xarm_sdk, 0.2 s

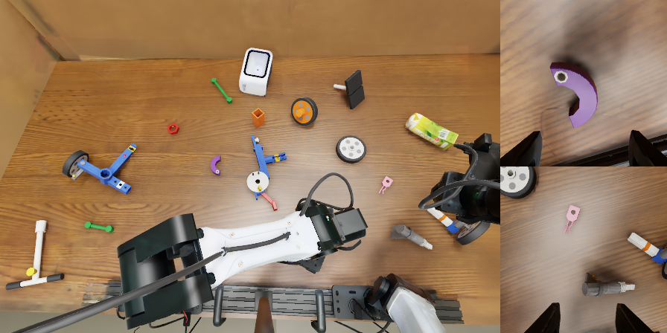R 199 -339 228, 32 -7 -94, -25 -97 -1, 37. L 103 -71 60, -6 2 -100, -44 -90 0, 54. Camera 42 6 748, 38 5 -92, 2 -100 -5
right.set_servo_cartesian([198.8, -338.9, 228.4, -179.3, -19.1, -15.0])
right.set_gripper_position(315)
left.set_servo_cartesian([102.7, -70.7, 59.5, 179.8, 3.5, -26.3])
left.set_gripper_position(453)

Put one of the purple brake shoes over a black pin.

right.set_servo_cartesian([200.2, -338.7, 228.5, -179.5, -19.2, -14.7])
right.set_gripper_position(325)
left.set_servo_cartesian([106.1, -73.8, 59.5, 180.8, 1.3, -27.2])
left.set_gripper_position(456)
